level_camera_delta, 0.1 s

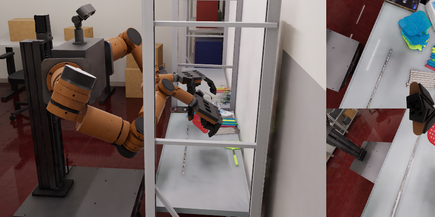R 171 705 1707, -49 77 41, -68 -63 37, 90, tips -93 -63 158, -139 -164 146, -107 -178 150, -37 -90 43, -19 -109 35. L 203 667 2001, 16 98 -12, 52 2 85, 119, tips -93 57 161, -154 182 141, -130 204 138, -37 90 43, -18 109 34. Camera 851, 0 34 94, 100 0 0

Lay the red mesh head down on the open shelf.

R502530497472496481499t500500500i500500499m500500500r500500499l500500500 L500501500500500500499t500500500i500500500m500500500r500500500l500500500
